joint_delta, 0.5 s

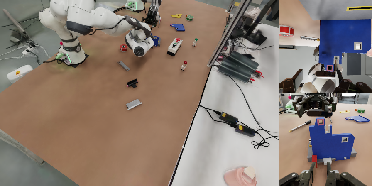R joints -33 56 59 -126 44 152 -135, 429 -121 69, -21 88 -43, 97 25 2, 26. L joints -13 28 -32 -133 -141 130 -4, 376 -16 146, 24 -95 -22, 97 25 -3, 67. Camera 859 -1163 863, -24 55 -80, 88 47 6

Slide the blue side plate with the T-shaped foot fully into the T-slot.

R482500508472498491494499 L519493500495511499499499
